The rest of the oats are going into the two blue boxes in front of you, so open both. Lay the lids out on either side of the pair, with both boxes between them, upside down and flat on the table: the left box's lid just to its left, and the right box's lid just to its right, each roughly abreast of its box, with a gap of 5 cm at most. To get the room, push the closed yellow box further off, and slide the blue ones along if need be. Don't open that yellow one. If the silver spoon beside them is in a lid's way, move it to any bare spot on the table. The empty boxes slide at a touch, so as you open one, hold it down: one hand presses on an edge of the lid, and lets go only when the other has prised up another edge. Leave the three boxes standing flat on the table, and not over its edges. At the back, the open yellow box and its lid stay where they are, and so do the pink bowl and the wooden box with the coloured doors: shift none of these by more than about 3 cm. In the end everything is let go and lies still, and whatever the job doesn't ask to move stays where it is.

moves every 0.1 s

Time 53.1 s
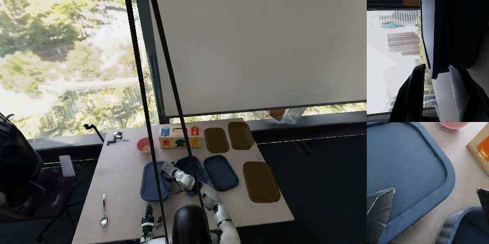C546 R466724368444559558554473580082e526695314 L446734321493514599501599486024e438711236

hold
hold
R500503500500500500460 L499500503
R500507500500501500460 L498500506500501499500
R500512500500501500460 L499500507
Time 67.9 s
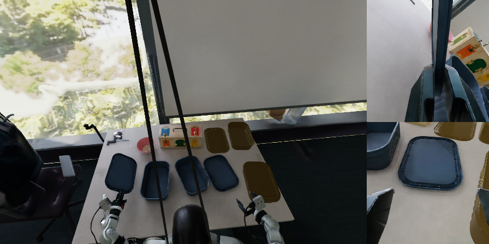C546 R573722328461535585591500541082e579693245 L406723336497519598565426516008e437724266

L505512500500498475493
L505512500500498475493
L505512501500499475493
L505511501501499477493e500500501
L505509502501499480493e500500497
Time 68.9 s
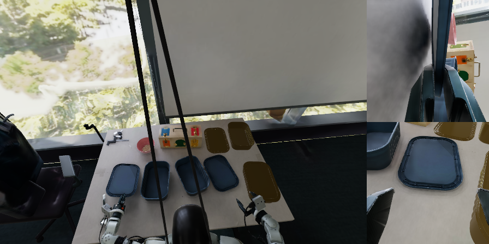C546 R573722328461535585591500542082e579693245 L406734334498525597520405525008e439726269

L505502503502499489493
L504503502501500490493
L504501503501501493493
L504499503501502496493
L504497503502502498493
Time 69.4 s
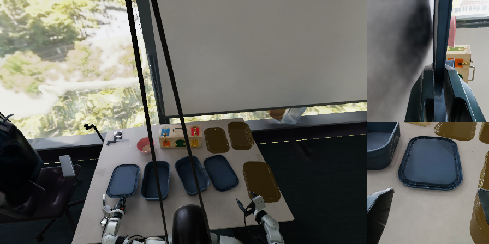C546 R573722328461535585591500542082e579693245 L406736334498525597510404525008e440726270

L504497503
L504497503
L504497503
L504497503
L503497502
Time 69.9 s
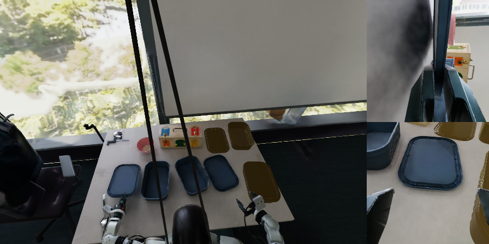C546 R573722328461535585591500542082e579693245 L407736335500525597510404525008e440726270

L501497502
L500497501
L500497501
L500497501
hold
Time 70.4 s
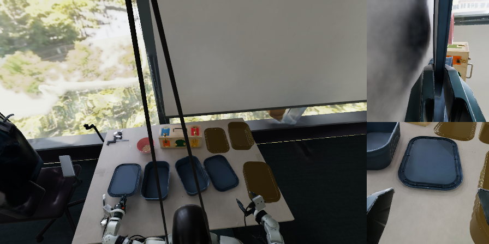C546 R573722328461535585591500542082e579693245 L408736335501524597509403524008e440726270

hold
hold
L500500500499500501540
L500502501498500501540
L501504501496500501540
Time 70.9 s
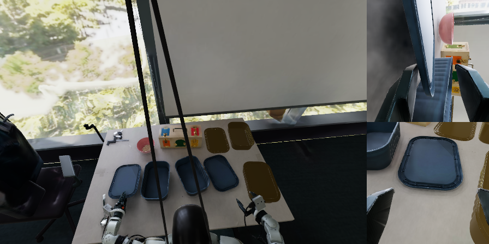C546 R573722328461535585591500542082e579693245 L407735335500525597510404525045e440726270

L502505501495500501540
L503505502494501502531
L504506502493501502515
L504507502492501502500
L504506502492501502500
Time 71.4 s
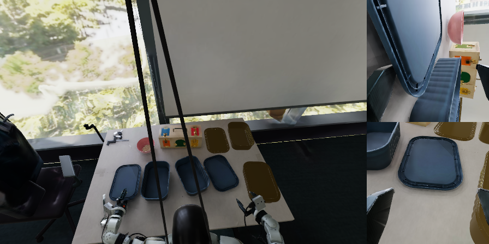C546 R573722328461535585591500542082e579693245 L408737336500534594513407533082e440726271

L505507495492503506500
L507506488493505511500
L508505480494507515500
L509504477495508517500
L508496479497509519500
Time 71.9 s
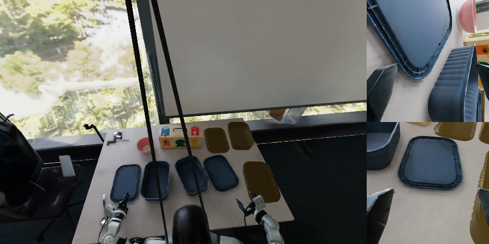C546 R573722328461535585591500542082e579693245 L411738330500541591533414539082e440726266

L508489482498510520500
L501483485500509519500e490491474
L495481488501507518500e486486473
L492480491502506517500
L491479493503506516500
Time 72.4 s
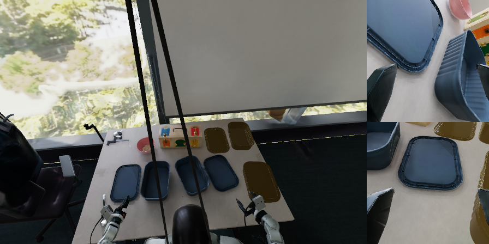C546 R573722328461535585591500542082e579693245 L411729324502539592561427530082e436722257

L488480491502506516500
L486480489502505517500e486479480
L489489491500502511500e492485483
L492496496500499505500
L495500499
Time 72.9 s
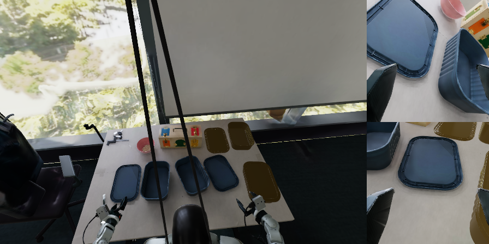C546 R573722328461535585591500542082e579693245 L409722322503538593574437523082e432717252

L494501498
L495501497
L495502497
L495502497
L496501497
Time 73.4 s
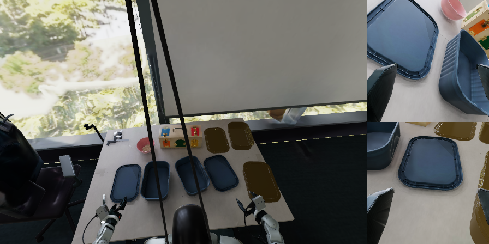C546 R573722328461535585591500542082e579693245 L408722322502538593574437524082e432717252

L497501498
L498501499
hold
hold
hold
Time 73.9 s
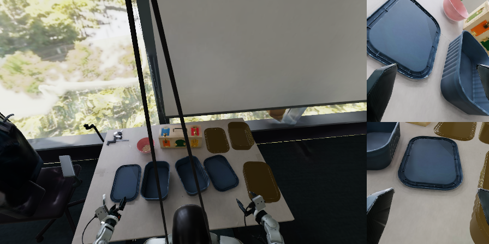C546 R573722328461535585591500542082e579693245 L408722322501538592574438525082e432717251

hold
hold
hold
hold
hold
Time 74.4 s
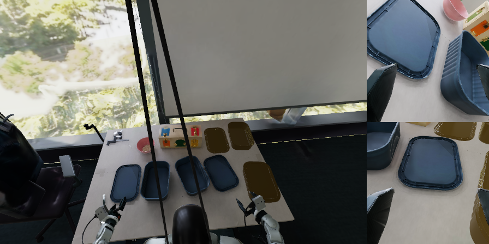C546 R573722328461535585591500542082e579693245 L408722322501538593574437525082e432717251

hold
hold
hold
hold
hold
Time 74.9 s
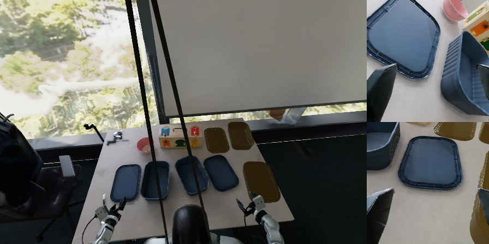C546 R573722328461535585591500542082e579693245 L408722322501538593574437525082e432717251

done
